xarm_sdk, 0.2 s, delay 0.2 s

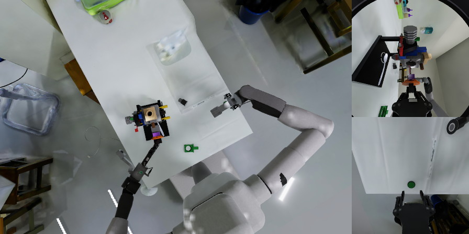R 319 -356 70, 0 1 -100, 100 -5 0, 54. L 351 86 149, 41 -91 0, 0 0 100, 16. Camera 352 -34 1318, 5 -2 -100, -55 -84 -1
right.set_servo_cartesian([319.5, -355.9, 69.8, 179.9, -0.6, 87.2])
right.set_gripper_position(655)
left.set_servo_cartesian([351.2, 86.3, 148.7, 90.2, -0.1, 24.1])
left.set_gripper_position(191)

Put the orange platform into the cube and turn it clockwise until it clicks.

right.set_servo_cartesian([319.1, -355.1, 69.1, 180.2, -0.5, 87.4])
right.set_gripper_position(654)
left.set_servo_cartesian([357.1, 85.1, 149.5, 90.1, -0.1, 24.2])
left.set_gripper_position(0)
